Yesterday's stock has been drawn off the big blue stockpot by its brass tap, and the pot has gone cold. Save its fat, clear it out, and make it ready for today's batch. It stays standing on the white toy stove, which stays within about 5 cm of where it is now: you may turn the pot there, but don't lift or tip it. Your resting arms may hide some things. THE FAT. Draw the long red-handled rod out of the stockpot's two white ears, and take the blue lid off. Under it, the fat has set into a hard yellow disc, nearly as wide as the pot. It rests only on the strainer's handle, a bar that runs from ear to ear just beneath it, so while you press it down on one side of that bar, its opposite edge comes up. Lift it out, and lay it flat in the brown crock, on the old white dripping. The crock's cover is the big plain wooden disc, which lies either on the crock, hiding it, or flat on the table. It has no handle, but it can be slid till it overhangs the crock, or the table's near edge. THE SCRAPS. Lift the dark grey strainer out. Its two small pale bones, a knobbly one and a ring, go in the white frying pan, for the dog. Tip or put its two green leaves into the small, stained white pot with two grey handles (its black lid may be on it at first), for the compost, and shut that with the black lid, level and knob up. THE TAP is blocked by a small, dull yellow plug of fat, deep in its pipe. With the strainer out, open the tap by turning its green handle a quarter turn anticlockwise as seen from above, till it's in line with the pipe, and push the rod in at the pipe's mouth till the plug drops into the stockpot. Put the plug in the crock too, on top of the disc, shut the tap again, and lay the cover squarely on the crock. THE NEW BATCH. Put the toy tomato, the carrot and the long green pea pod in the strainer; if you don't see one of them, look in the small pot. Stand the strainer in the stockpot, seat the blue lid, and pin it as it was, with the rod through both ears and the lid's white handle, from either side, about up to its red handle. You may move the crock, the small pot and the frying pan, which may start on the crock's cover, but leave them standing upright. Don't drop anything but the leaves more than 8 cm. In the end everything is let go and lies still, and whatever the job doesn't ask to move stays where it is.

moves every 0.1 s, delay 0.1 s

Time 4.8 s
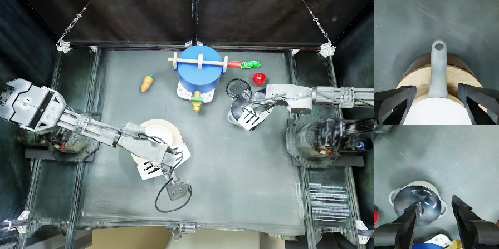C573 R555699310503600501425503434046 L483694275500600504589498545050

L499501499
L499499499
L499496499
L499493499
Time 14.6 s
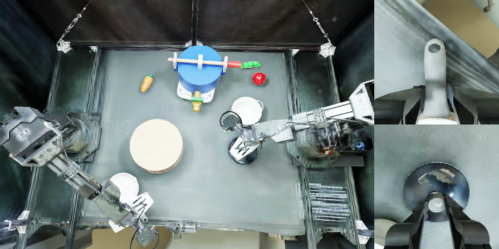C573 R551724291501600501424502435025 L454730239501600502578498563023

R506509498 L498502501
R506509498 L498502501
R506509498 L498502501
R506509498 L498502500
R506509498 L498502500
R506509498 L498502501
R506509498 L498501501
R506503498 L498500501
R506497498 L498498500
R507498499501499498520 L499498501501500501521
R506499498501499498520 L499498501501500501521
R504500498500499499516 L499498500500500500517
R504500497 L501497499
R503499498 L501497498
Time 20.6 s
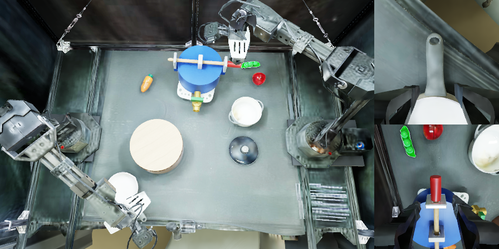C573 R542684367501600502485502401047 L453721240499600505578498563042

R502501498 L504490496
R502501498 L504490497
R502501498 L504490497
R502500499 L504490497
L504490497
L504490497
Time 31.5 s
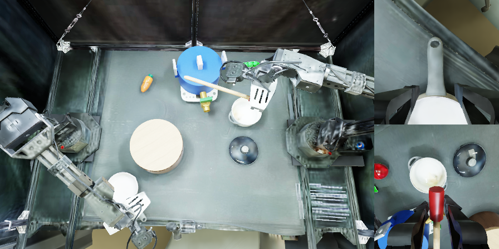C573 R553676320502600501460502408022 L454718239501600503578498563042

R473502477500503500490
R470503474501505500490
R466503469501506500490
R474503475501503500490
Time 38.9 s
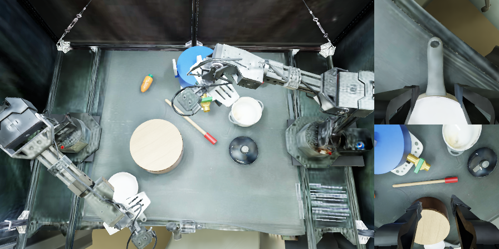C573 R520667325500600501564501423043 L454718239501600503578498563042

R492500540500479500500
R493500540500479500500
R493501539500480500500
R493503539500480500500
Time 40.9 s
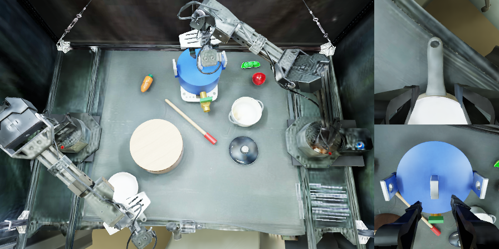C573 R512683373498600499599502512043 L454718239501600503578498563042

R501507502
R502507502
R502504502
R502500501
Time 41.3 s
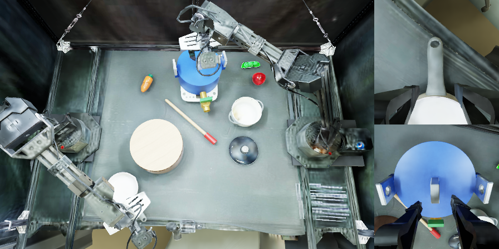C573 R512686373498600498599502513043 L454718239501600503578498563042

R502497502
R502496501
R501495501
R502495501
R502495501
R502495501
R502495502
R502494501
R502495501
R502494502
R501495501
R502494502
R502494502
R502495502
R502495501
R502494501
R502495502
R502494502
R502494501
R502494501
R502494502
R502494501
R502494501
R502494502
R501506504
R501517506
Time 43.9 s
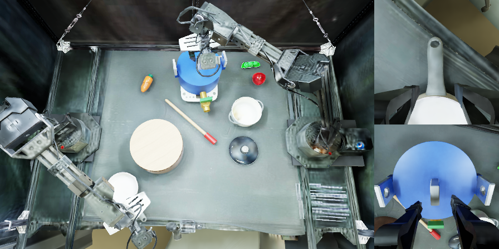C573 R512688373499600498599502513043 L454718239501600503578498563042

R501523504
R501524503
R501519502500500500478
R501516501500499500478
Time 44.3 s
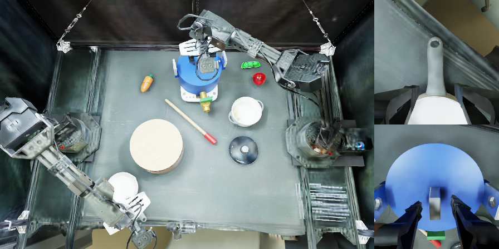C573 R512696374498600498599502512038 L454718239501600503578498563042

R501514501500499500487
R502513501
R502507501
R502506501
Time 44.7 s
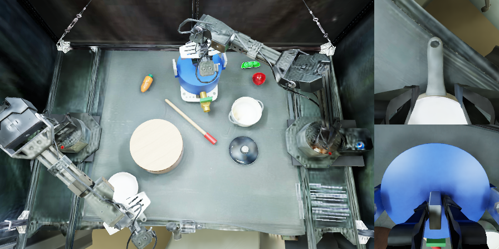C573 R512700375497600499599503513021 L454718239501600503578498563042

R502506501500500499479
R502506500499500499479
R503506501499501499485
R503506500499501498485
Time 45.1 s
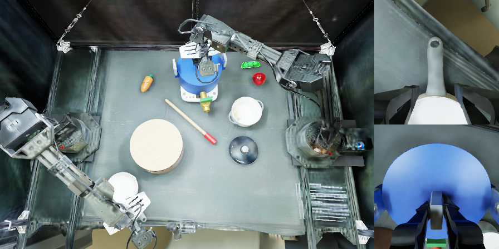C573 R511700375497600499599503513016 L454718239501600503578498563042

R503506501499500499485
R503499501
R503492501
R503479501
R502468502
R504461496
R507462489
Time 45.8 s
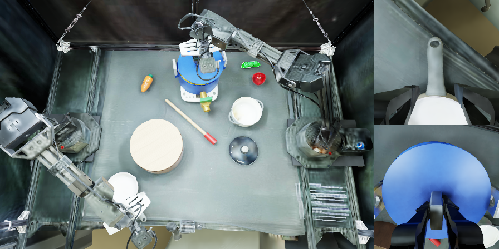C573 R512694374498600497599502513016 L454718239501600503578498563042

R513471477
R518476469
R521485465
R513491471
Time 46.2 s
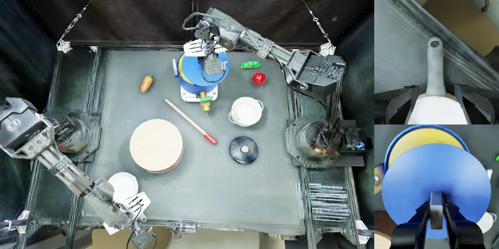C573 R517687367499600497599501513016 L454718239501600503578498563042

R511493467
R514494464
R516493460
R511494468
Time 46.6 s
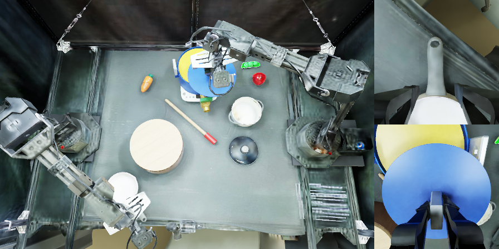C573 R522687356499600497599502512016 L454718239501600503578498563042

R512495468
R515496466
R517496460
R512497469
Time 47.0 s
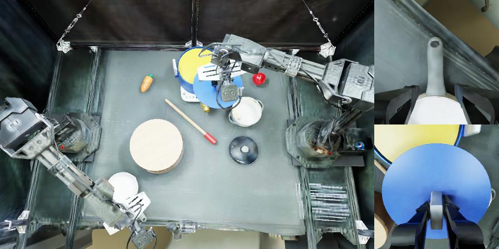C573 R527686345498600498599502512016 L454718239501600503578498563042

R512497469
R514498466
R516498461
R512499468
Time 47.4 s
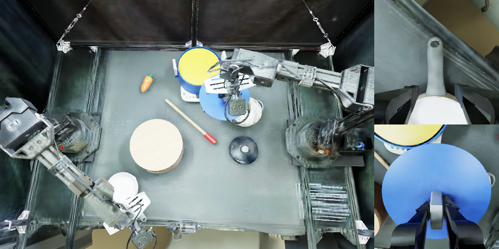C573 R532685334498600498599502512016 L454718239501600503578498563042

R512499469
R515500467
R517500461
R512500468
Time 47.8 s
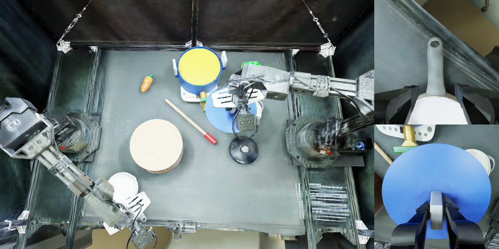C573 R537685323498600498599502512016 L454718239501600503578498563042

R513501469
R515501467
R517501461
R513501469
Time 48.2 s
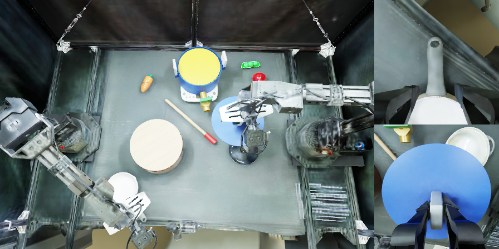C573 R542685311498600499599502512016 L454718239501600503578498563042

R513502469
R514503467
R516503460
R513503468
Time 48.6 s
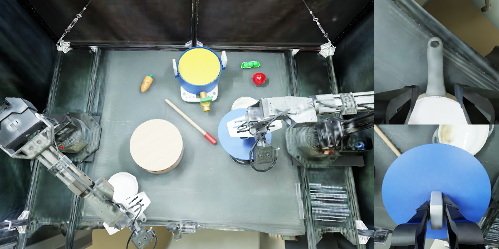C573 R547685300498600499599503512016 L454718239501600503578498563042

R513508471
R514512469
R516514463
R513511470
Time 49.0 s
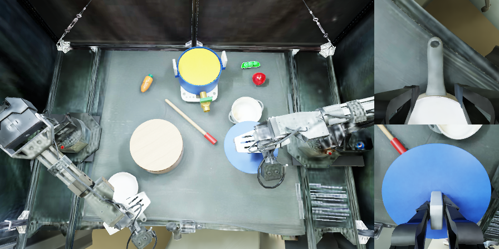C573 R552687290498600499599503512016 L454718239501600503578498563042

R512515473
R513521472
R514526468
R511520474
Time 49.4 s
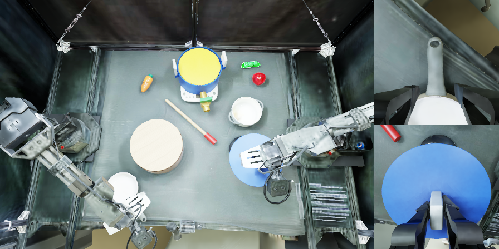C573 R557692280497600499599503512016 L454718239501600503578498563042

R511522476
R512526474
R514531469
R512524476
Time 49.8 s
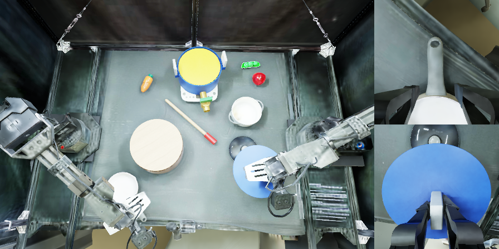C573 R560699272497600499599503512016 L454718239501600503578498563042

R512525477
R512527475
R515531470
R512524477
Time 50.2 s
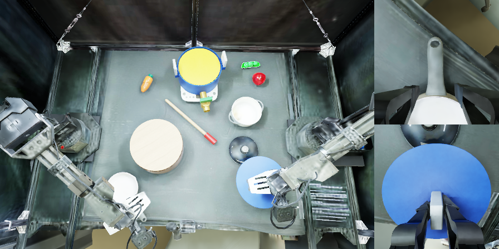C573 R564707263497600499599503512016 L454718239501600503578498563042

R512524477
R513527477
R514528475
R512523480
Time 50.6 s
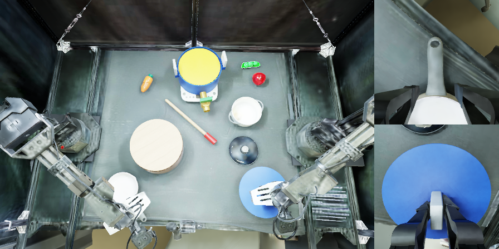C573 R567715255497600499599503512016 L454718239501600503578498563042

R508522488
R505522494
R504521496
R504518497
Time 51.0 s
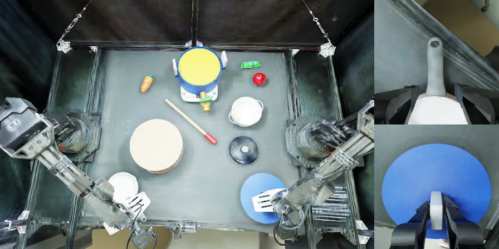C573 R569721251497600499599503512016 L454718239501600503578498563042

R505515497
R504511498
R504510498
R504511499
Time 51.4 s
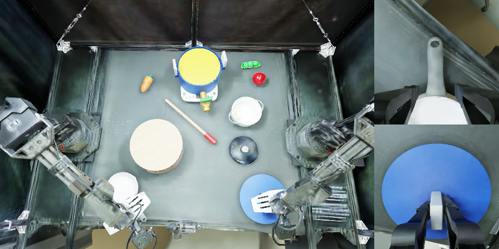C573 R569725250497600499599503512016 L454718239501600503578498563042

R504512499
R504513500
R504510499
R504507500
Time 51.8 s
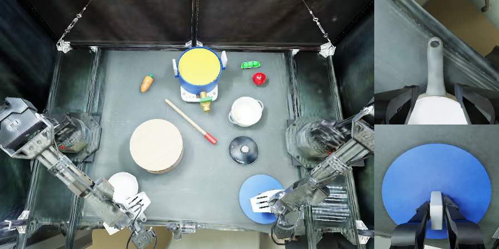C573 R569727250497600499599503512016 L454718239501600503578498563042

R503506500
R503506500
R504506499
R504506499
R504506499
R503506500
R504506500 L504492510500493500500
R504506499 L508483521500486500500
R503503500 L512476529499480500500
R503500500 L512474534498478500500
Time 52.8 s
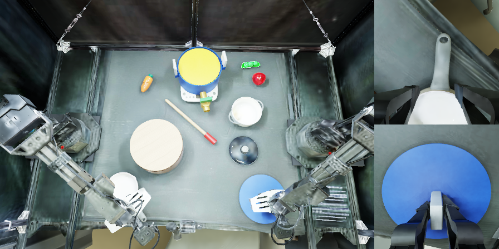C573 R569727250497600499599503512016 L455715243500600503571498570042

R504500499 L508482524499484500500
R503500499502500499527 L507482523499484500500
R503501499501500499527 L507480526499482501500
R502501498501499499521 L506483522499486501500
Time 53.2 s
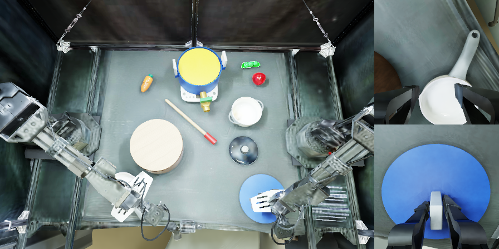C573 R570727251498600500599502512029 L459708253500600502555499584042

R501501498 L509481524498484500500
R501501497 L510478525498482500500
R501501497 L509481520498485499500
R500487497 L511479523498483499500
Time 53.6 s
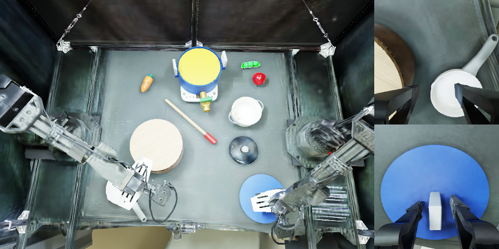C573 R570727251498600500599502512041 L461702263499600500537500593042

R501474496 L512476526498481499500
R500463496 L515472532498477499500
R501460496 L515471535498476499500
R497460503501503501500 L514475532498478499500
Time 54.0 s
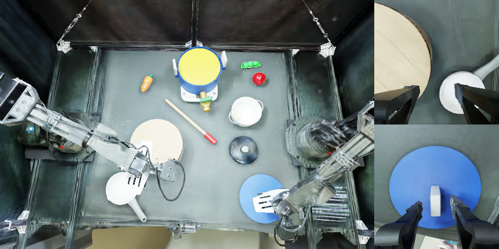C573 R570718251499600501599501511041 L465694274499600498514502599042

R494462509502505503500 L513479530498480499500
R492468512502507503500 L511484524498484500500
R488470517503509504500 L511487523499485500500
R485471523503512505500 L511488523499485499500
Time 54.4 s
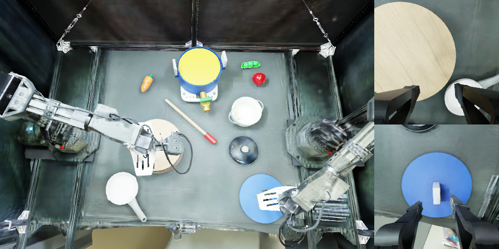C573 R569706254496600503600504507041 L468688284500600497491503600042

R483471526504514506500 L511490524499485499500
R487480518503510504500 L509492517499489499500
R488480518503509504500 L509494518499489499500
R486476521503511505500 L510495521498487499500
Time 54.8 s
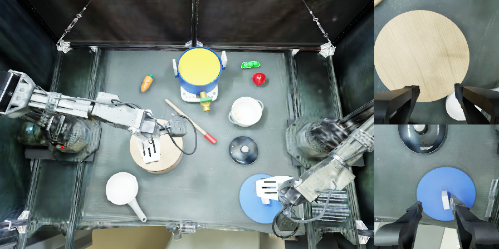C573 R565697262491599507599510494041 L471685292501600496476504597043

R482471525504513506500 L512495526498485500500
R486480518503510504500 L510497520499489500500
R486480518503510505500 L510499519499489500500
R485478522504511505500 L511501521499488500500
